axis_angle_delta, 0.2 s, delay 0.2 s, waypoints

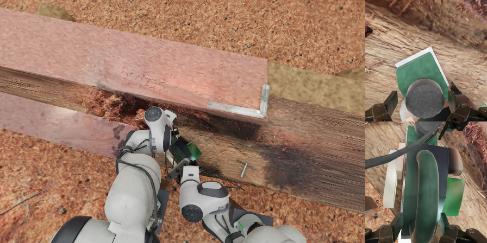R 250 114 135, 40 10 -91, 78 -57 28, 60. L 379 260 88, -9 -11 -99, 43 -90 6, 79. Camera 277 147 1053, 21 5 -98, 23 -97 0

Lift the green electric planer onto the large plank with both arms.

right position: 1.0 1.0 0.8; rotation: 0.53 -0.59 -0.62 1.8; gripper: 6.0
left position: 0.2 0.0 0.1; rotation: -0.21 -0.82 0.53 0.9; gripper: 7.8
